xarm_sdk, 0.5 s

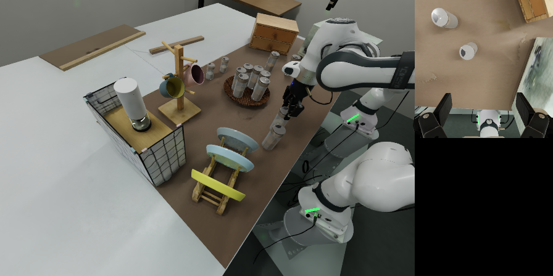R 508 -345 372, -2 3 -100, 4 -100 -3, 88. L 339 292 138, -6 1 -100, 63 -77 -5, 57. Camera 298 928 619, 32 -49 -81, -74 -66 11
right.set_servo_cartesian([507.5, -344.8, 371.7, -178.4, 0.9, 2.2])
right.set_gripper_position(850)
left.set_servo_cartesian([339.2, 292.3, 138.2, -177.4, 2.6, 39.4])
left.set_gripper_position(551)

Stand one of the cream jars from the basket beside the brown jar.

left.set_servo_cartesian([322.7, 301.9, 110.4, -179.9, 0.0, 41.9])
left.set_gripper_position(166)
